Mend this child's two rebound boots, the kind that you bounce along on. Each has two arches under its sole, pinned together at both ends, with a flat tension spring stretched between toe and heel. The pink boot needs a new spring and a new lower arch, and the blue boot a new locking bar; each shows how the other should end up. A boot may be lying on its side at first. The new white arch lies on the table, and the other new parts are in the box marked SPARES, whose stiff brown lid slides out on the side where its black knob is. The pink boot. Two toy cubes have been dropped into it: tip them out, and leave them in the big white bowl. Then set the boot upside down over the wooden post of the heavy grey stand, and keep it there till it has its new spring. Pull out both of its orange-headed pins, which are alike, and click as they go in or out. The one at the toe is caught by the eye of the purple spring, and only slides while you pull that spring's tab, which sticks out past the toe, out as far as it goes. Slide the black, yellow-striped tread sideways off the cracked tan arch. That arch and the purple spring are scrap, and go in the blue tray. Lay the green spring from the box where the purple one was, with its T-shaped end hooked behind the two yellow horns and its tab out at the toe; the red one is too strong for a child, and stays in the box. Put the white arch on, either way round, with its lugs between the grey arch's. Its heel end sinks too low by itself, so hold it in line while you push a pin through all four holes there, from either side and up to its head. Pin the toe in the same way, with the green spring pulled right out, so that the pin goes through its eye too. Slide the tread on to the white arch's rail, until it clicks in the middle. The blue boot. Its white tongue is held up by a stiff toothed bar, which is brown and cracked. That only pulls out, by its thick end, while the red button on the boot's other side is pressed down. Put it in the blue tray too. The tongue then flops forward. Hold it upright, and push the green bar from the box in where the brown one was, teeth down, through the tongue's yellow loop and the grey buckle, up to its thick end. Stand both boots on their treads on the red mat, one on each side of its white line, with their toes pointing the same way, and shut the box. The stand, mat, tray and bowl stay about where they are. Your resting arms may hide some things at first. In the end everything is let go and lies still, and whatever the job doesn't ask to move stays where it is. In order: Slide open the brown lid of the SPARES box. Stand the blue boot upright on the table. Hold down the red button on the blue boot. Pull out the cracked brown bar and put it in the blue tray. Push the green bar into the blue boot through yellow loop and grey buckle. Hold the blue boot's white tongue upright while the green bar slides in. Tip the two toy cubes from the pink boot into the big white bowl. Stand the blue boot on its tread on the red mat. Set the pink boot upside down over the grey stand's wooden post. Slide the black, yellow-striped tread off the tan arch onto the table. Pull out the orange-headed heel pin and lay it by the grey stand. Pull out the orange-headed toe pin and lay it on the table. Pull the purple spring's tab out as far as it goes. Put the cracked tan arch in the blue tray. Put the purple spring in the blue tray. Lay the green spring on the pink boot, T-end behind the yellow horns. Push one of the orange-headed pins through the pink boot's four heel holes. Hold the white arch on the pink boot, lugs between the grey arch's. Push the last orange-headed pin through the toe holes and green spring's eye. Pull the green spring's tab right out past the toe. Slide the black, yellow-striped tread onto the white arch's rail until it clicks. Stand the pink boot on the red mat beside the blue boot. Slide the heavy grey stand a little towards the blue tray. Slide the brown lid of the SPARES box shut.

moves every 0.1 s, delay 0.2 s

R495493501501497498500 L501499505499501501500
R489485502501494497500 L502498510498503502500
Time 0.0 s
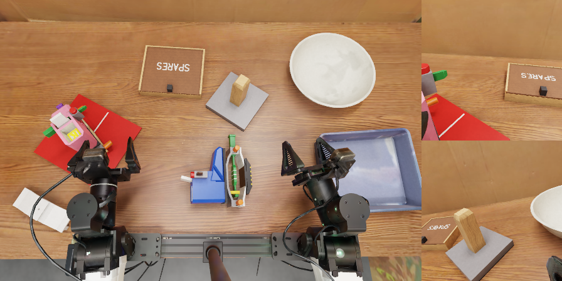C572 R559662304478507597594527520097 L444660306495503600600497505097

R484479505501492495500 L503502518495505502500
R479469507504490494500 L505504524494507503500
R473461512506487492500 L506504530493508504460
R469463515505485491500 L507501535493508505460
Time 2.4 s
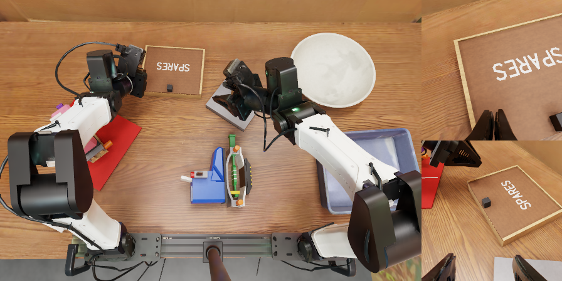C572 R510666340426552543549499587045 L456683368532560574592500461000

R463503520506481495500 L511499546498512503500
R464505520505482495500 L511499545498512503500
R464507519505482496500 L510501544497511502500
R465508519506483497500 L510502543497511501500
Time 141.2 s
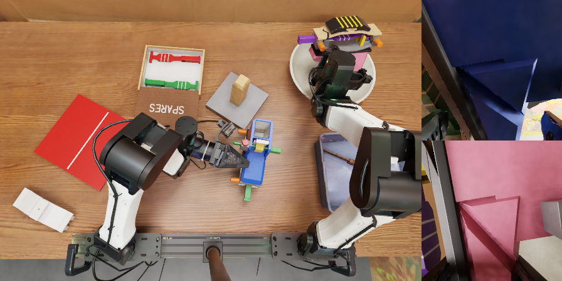C572 R588670375534540585493591460045 L530681293596500473495402482066

L506502501
L503502502
L501502503
L501501503
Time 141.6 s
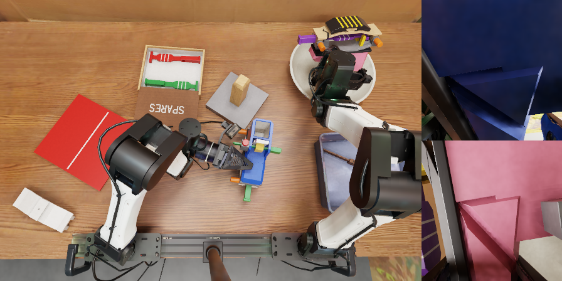C572 R588670375534540585493591460045 L532681292596499472494402481066

L501501503
L501501502
L501501502
hold
hold
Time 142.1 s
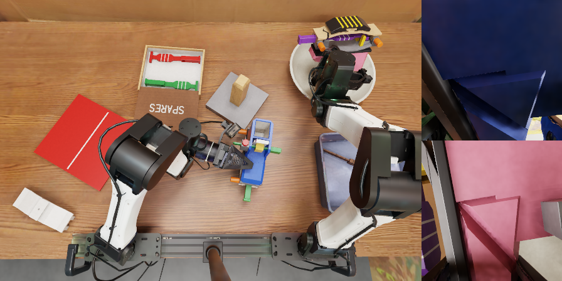C572 R588670375534540585493591460045 L532681292596500473494402482066

L500501500500500501460
L500500500500500500460
L500499500501500500460
L500499500501500500460
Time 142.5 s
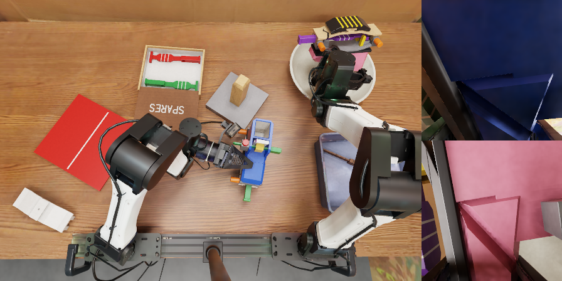C572 R588670375534540585493591460045 L532682293596500473495402483046

L500499500501500500460
L500488499504500498490
L499478498506501497490
L499473498506501497490
L499468498506501496490
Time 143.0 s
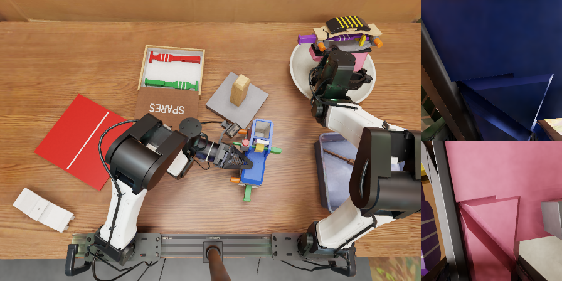C572 R588670375534540585493591460045 L533682293596500473496402483046

L499469498505501497490
L498474497501501499490
L498479497
L498481496504501497490
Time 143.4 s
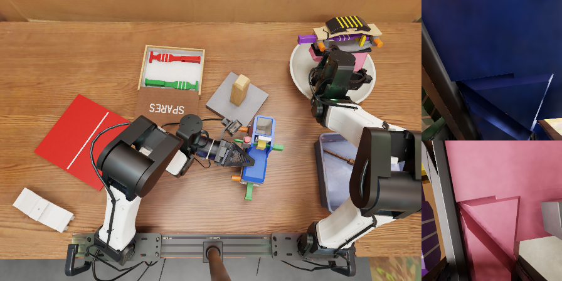C572 R588670375534540585493591460045 L533678293597502474498401485046

L498483496504501497490
L498483496504501497490
L498483495504502497490
L498483495505502497490
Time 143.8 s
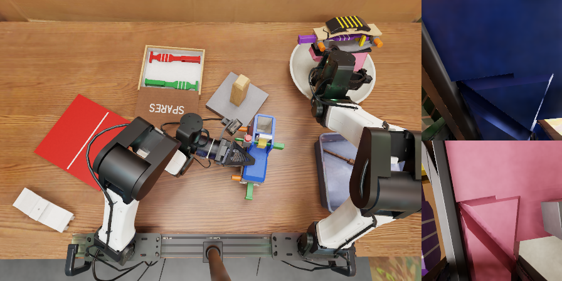C572 R588670375534540585493591460045 L533677294597502475498401486046

L498485496504502497490
L498491496503502498490
L498498496
L499499497
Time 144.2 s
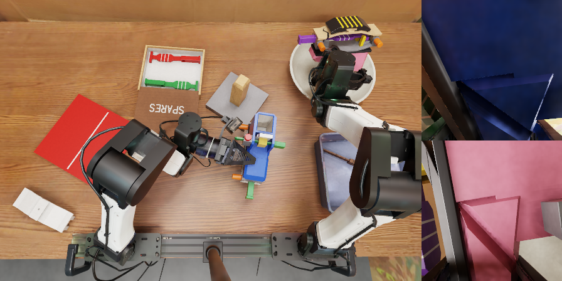C572 R588670375534540585493591460045 L533673293597501475496402483046

hold
hold
hold
hold
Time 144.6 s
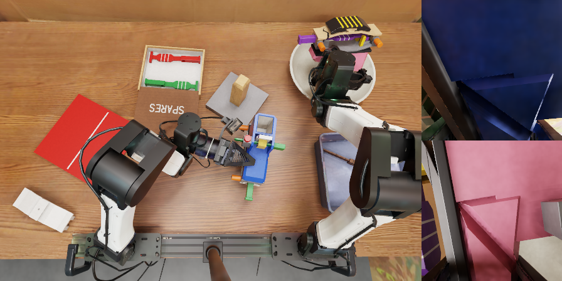C572 R588670375534540585493591460045 L532673293596500474496402483046

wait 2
R500485500503500500490 L500497500
R500470500505500500490 L500493500
R500463500507500499490 L500492500
R500451501508500499490 L496487508499496500490
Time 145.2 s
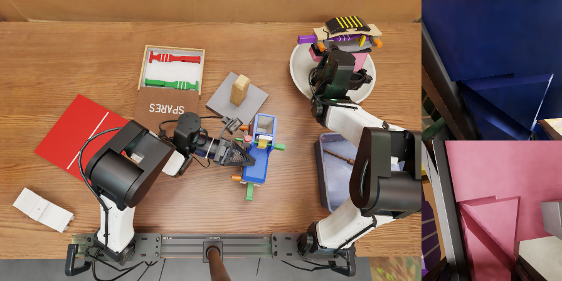C572 R588670375534541585493591459045 L532672292596500473495402482046

R500439502510500499490 L493483515497491501490
R490430502511497500490 L483484519496484501490
R480423503512494501490 L473488524496477501490
R482431503512495501490 L478496522496480502490
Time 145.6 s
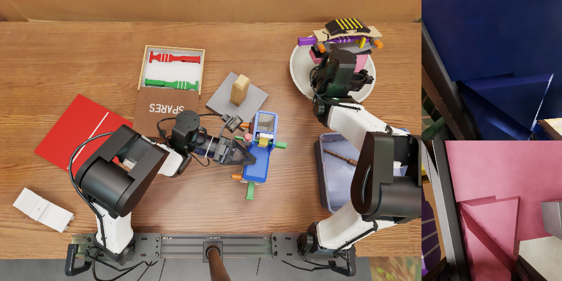C572 R588669373534544583493589456045 L532667293597500475495402481046

R474448495511492503490 L477499523495478501490
R468467486507489505490 L473498524497475500490
R464472479506487505490 L465498525496471500490
R461476476505485505490 L463497528497470500490
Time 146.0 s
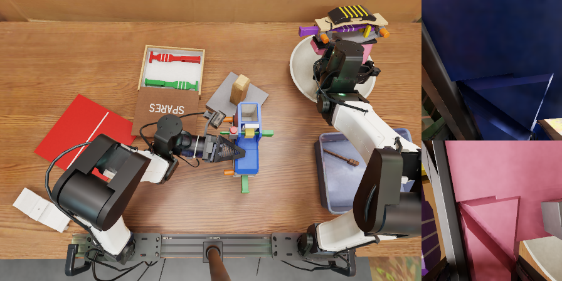C572 R584657373530540586493591460045 L524664296600500493498402481046

R460474477506485505490 L463496529498469499490
R460472478507484505490 L462497529498469499490
R460472478508484505490 L460498529497469499490
R460474477508484505490 L459497529497469499490
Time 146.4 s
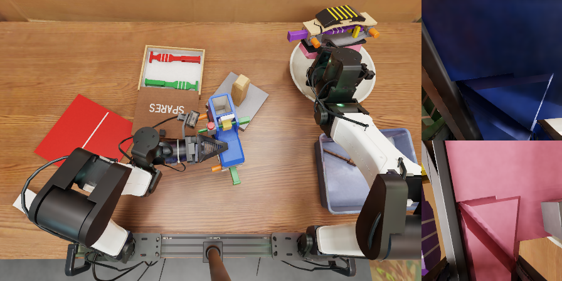C572 R572652366516538591494592462045 L512663302597499523504402481046

R459475477507484505490 L458496528498469498490
R459475477507484505490 L458496527499468498490
R459474476508484505490 L456498527498468498490
R460476475508484505490 L455499527498468498490
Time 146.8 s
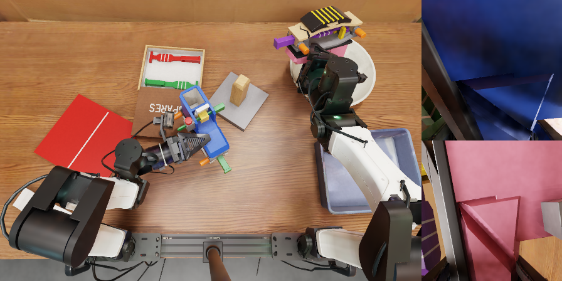C572 R563649360503536593495593464045 L503661307589499545508402483046

R460478475508484505490 L453497527499468498490
R460478475508484505490 L453497526499468498490
R460479475507484505490 L452497525499467498490
R462480476507484505490 L453499524499469498490
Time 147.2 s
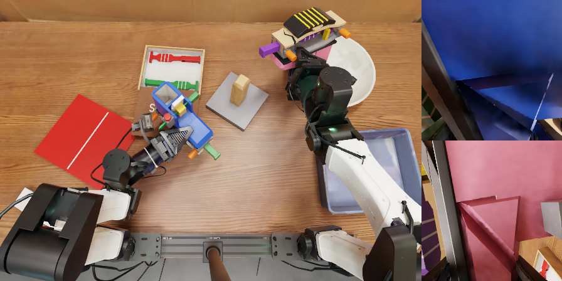C572 R551645353488531594496595469045 L490660313571499570513402485046

R471482481506487504490 L462502519498475498490
R475483482506489504490 L466503517498478498490
R477485483506490503490 L470501514499480497490
R478485483506490503490 L472500513499481497490
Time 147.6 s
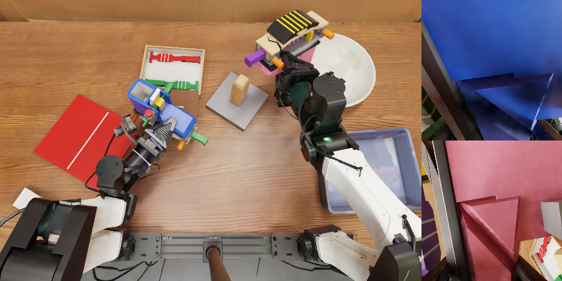C572 R542643349477528593496595471045 L482660318555498583516402487046

R480485484506491503490 L474499513499482497490
R483486486505492503490 L477499511499485498490
R485485488505493502490 L480500509499487498490
R485485490506494502490 L482501508499489498490
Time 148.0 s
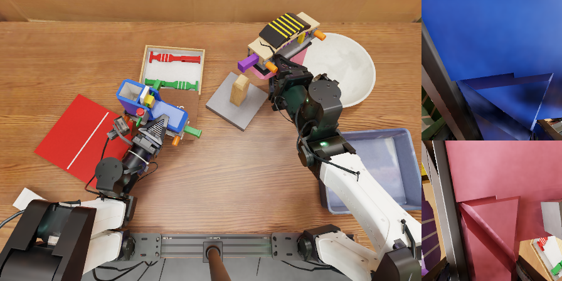C572 R537642346470525592496596472045 L476660321543498590517402489046

R485484490506494502490 L482502507499489498490
R485484491506493502490 L483502507499489498490
R486485491506494502490 L483502507499489498490
R489486492506495502490 L485501506499491498490
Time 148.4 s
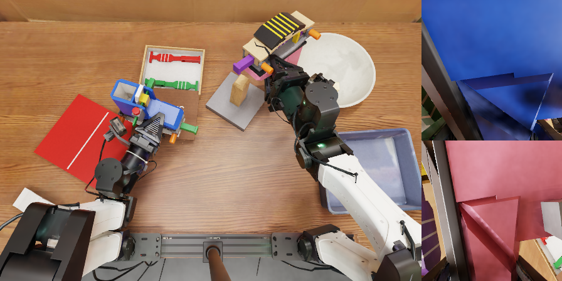C572 R535641345468523592496596474045 L474660321539498592518402491046

R490489492504495501490 L487500505499493498490
R493492492503496501490 L489500505499494498490
R494493493503496501490 L490500505499494498490
R494493493503496500490 L490502505499494498490
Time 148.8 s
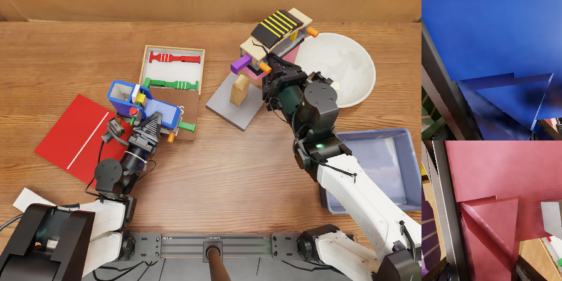C572 R533639345466521592495597477045 L473660322535498593518402491046

R494493492503496500490 L490502505499494498490
R494492493503497500490 L492502504499495498490
R496491495503498500490 L494503504499497499490
R498493498 L497502502
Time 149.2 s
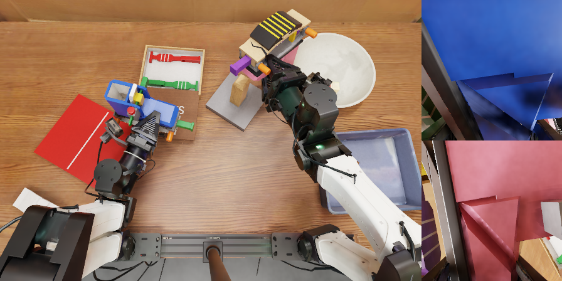C572 R532639344464520591496597477045 L471659323532498595517402492046

R500497499 L499501502
hold
hold
hold
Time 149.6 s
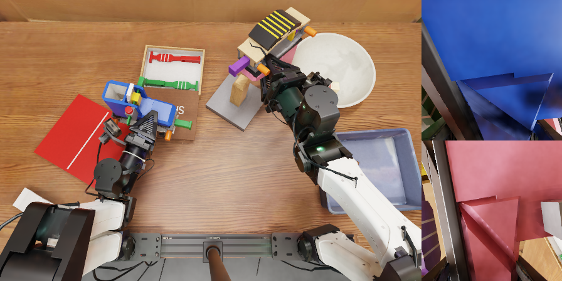C572 R532637343463518591495598479045 L470660323530499595517402493046

L501498500
L501498500
hold
hold
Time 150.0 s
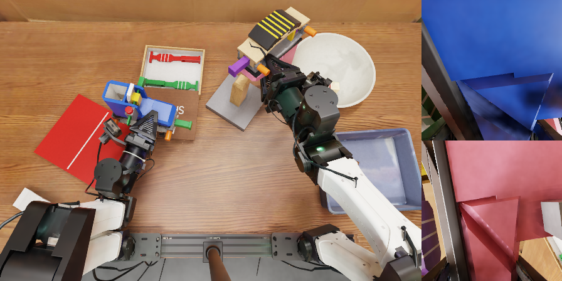C572 R532637343463518591496598479045 L470660323530499595517402494046

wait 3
R488499493500495502490 L488499505500492500490
R476498486501490503490 L476498510500484499490
R466504483501487504490 L466498513501477499490
R462511483500486504490 L460498516501473499490
R464515484499486503490 L457499517500472499490
R466519485498487503490 L457499517500472499490
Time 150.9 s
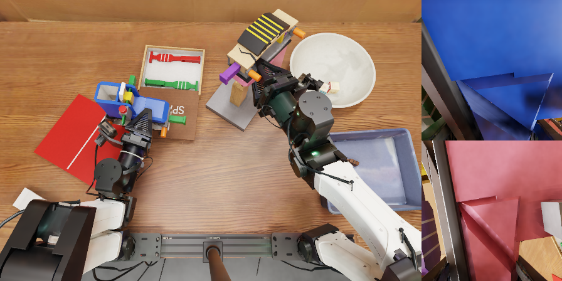C572 R524636339455514588496598482045 L464661325518499598518402495046

R478528492496492502490 L456498516501471498490
R488536497495496501490 L454499516501470498490
R496533501495499501490 L453500514501469498490
R500526501497500502490 L452501513500469499490
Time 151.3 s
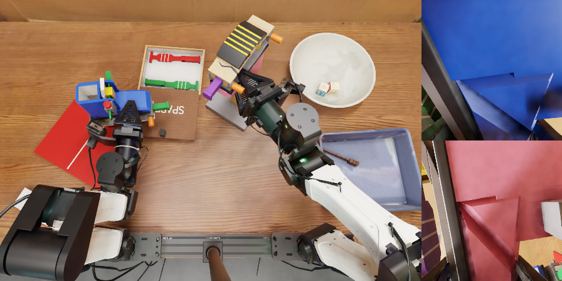C572 R514639333443508581495599487045 L451661332488499599518402501046

R500518501498500502490 L452502511500468499490
R499513502497500501490 L452503509500468499490
R499514504495500500490 L453506507499469499490
R499514504495500500490 L454507506499469498490
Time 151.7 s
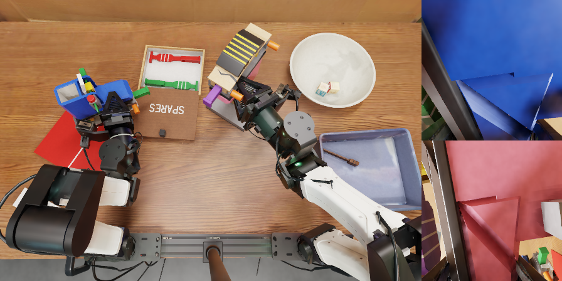C572 R515642332442506582494599489045 L440661337462498593517402505046

R499514504495500500490 L456506506499470498490
R499514504495500500490 L458508506498470499490
R499511503496500500490 L459509506498471499490
R500506502 L459511505497471499490
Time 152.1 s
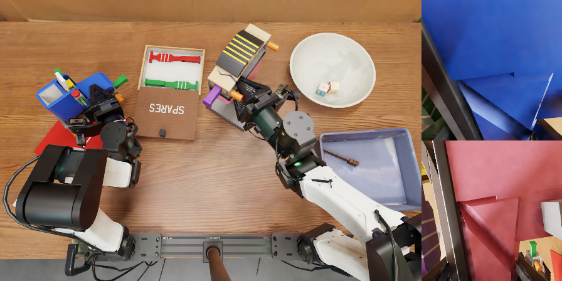C572 R515643332443507582494599488045 L426661342437498578514401509046

R501502502 L460512504497472499490
R501501501 L461512503497472499490
L465514504497474499490
L470515503496477499490
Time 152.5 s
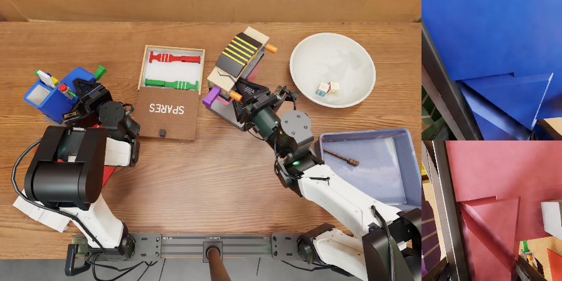C572 R514645333443509581494599485045 L414663347418498557511401512046

L476515502496481499490
L485517499496488499490
L492519498496493500490
L497520498496496500490
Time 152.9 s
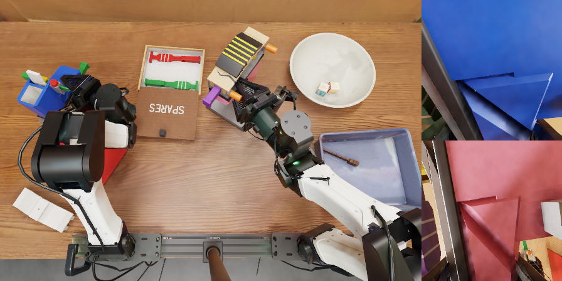C572 R514645333443509581494599485045 L404666350408499538508401515046

L498518499496498500490
L499515500496499500490
L499511500496499500490
L499511502498499500490
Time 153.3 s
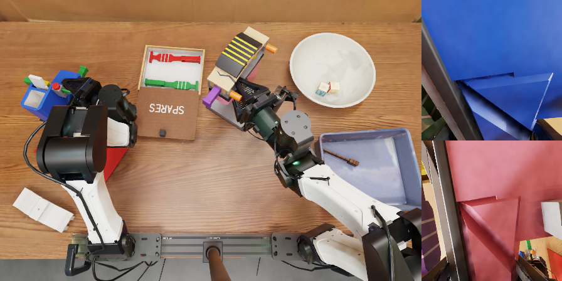C572 R514645333442509581494599485045 L403670349406499535507402517046

L499512504501499500490
L499513504501499500490
L499512502
L499509500
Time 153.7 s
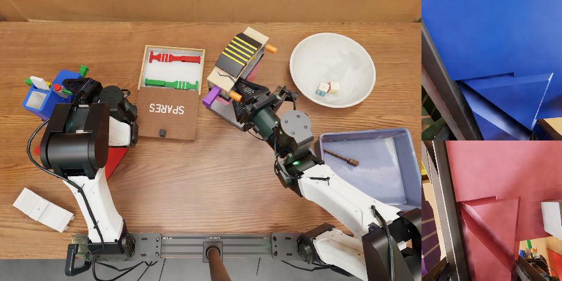C572 R514645333442509581494599485045 L403672350406498535507401513046

L499506500
L499506500
L499506500
L499505500
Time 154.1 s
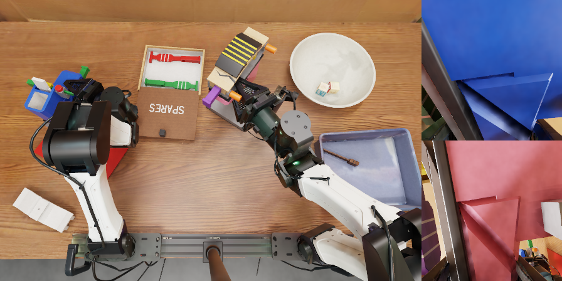C572 R514645333442509581494599485045 L403673351406498535507401513046

L500503499
hold
hold
hold
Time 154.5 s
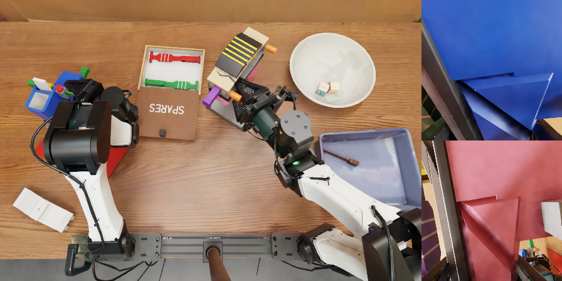C572 R514645333442509581494599485045 L403674350406498534507401514046

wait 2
L501505500
L501509501500499499490
L501508501
L502506501
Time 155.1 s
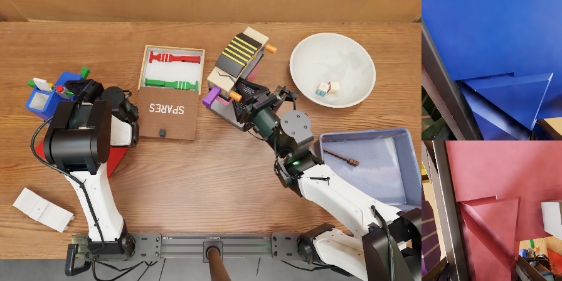C572 R514645333442509581494599485045 L403675350406499534507401516046

L502505501
L502507502
L503505502
L503504502
